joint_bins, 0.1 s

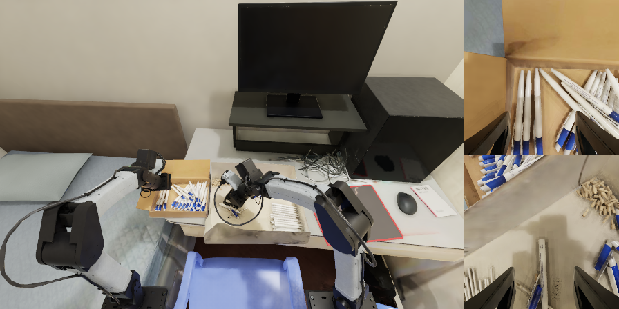R joints 41 113 80 -21 -19 -12, 342 33 77, 21 60 -77, 87 -48 -14, 55. L joints -2 93 63 -32 -1 -6, 392 322 95, 49 1 -87, 7 -100 3, 60. Camera -105 -14 791, 70 4 -72, 3 -100 -3

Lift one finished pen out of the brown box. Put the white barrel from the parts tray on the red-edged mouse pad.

128 132 128 128 128 128 122 128 134 129 128 128 128 135
